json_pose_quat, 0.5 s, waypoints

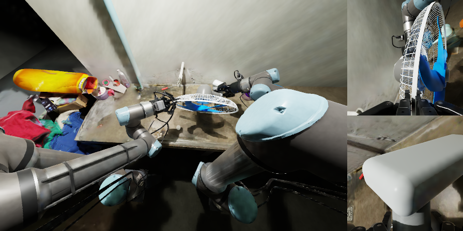R 635 -281 173, 28 61 -74, -10 -75 -66, 62. L 456 10 299, 58 -75 -32, -72 -29 -63, 9. Camera 91 -16 746, 50 8 -86, 8 -100 -5
{"right": {"position": [0.635, -0.281, 0.173], "rotation": [0.342, -0.928, 0.095, -0.115], "gripper": 0.062}, "left": {"position": [0.456, 0.010, 0.299], "rotation": [0.052, 0.555, -0.593, 0.581], "gripper": 0.009}}

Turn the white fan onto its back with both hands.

{"right": {"position": [0.635, -0.281, 0.176], "rotation": [0.341, -0.928, 0.095, -0.119], "gripper": 0.023}, "left": {"position": [0.456, 0.011, 0.299], "gripper": 0.048}}
